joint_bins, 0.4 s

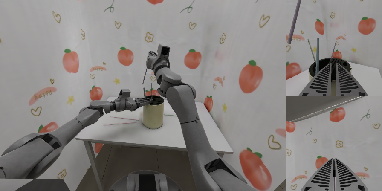R joints -63 5 -20 -118 12 -36 -20, 485 -27 502, 97 14 20, 18 -97 -18, 2. L joints 47 27 36 -60 -36 -4 -52, 438 -24 206, 42 -90 -9, -91 -42 -1, 11. Base. Camera -242 25 594, 89 -1 -46, 0 -100 0

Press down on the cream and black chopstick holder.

112 140 153 168 159 214 124 0 128 128 128 128 128 128 128 23 128 128 128
